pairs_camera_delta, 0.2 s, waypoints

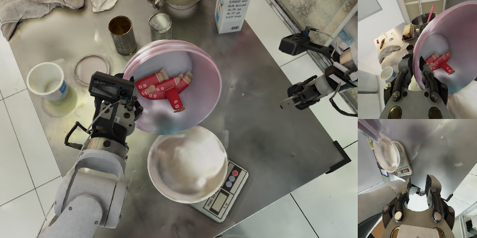R 249 -37 675, -51 36 78, 70 -36 62, 37. L -107 -77 612, 13 -85 52, 96 25 16, 6. Camera 796, 0 -34 -94

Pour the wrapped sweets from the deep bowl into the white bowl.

R: position x=+0 y=+0 z=+0 rotation rx=+0.0 ry=+0.1 rz=+0.1 grip=+1 | L: position x=+1 y=-2 z=-4 rotation rx=+0.7 ry=+0.4 rz=+0.2 grip=-6
